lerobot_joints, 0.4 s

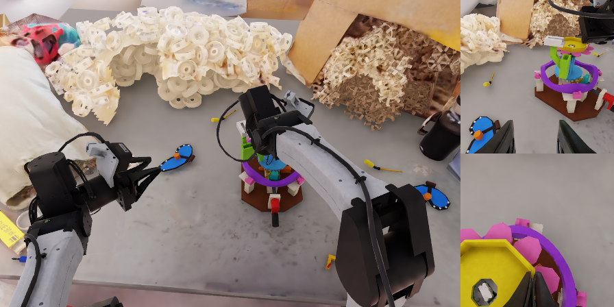R joints 30 108 92 -44 38 48, 446 -90 181, 65 -33 -68, -46 -89 -1, 3. L joints 26 57 30 3 64 22, 295 207 224, 76 -63 -18, -64 -77 0, 33. Camera -66 -12 752, 62 8 -78, 13 -99 0
{"right_j1.pos": 29.9, "right_j2.pos": 107.7, "right_j3.pos": 91.5, "right_j4.pos": -43.9, "right_j5.pos": 37.7, "right_j6.pos": 47.6, "right_grip.pos": 3, "left_j1.pos": 26.2, "left_j2.pos": 56.7, "left_j3.pos": 29.7, "left_j4.pos": 2.9, "left_j5.pos": 64.3, "left_j6.pos": 22.0, "left_grip.pos": 34}

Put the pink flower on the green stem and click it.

{"right_j1.pos": 28.1, "right_j2.pos": 105.3, "right_j3.pos": 87.7, "right_j4.pos": -38.9, "right_j5.pos": 33.2, "right_j6.pos": 39.2, "right_grip.pos": 0, "left_j1.pos": 26.2, "left_j2.pos": 56.7, "left_j3.pos": 29.7, "left_j4.pos": 2.9, "left_j5.pos": 64.3, "left_j6.pos": 22.0, "left_grip.pos": 35}
